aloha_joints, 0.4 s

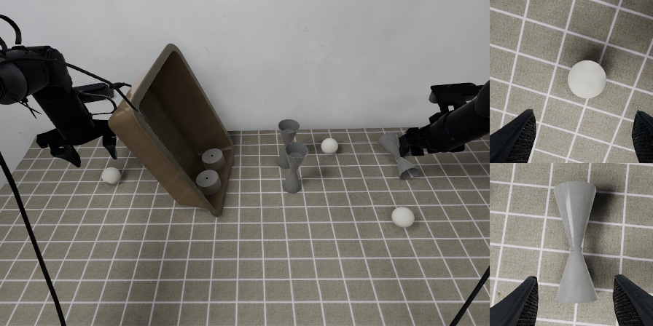R joints -9 113 -74 13 29 -23, 470 -334 87, 48 6 -88, 10 -100 -1, 52. L joints 6 122 -101 -1 64 -10, 464 338 100, 14 4 -99, 26 -96 -1, 65. Camera 17 20 535, 69 1 -72, -1 -100 -3
[0.103, 2.133, -1.758, -0.019, 1.121, -0.179, 0.65, -0.153, 1.972, -1.296, 0.224, 0.511, -0.396, 0.52]

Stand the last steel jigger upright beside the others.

[0.103, 2.133, -1.758, -0.019, 1.121, -0.179, 0.66, -0.148, 2.037, -1.327, 0.231, 0.478, -0.405, 0.53]
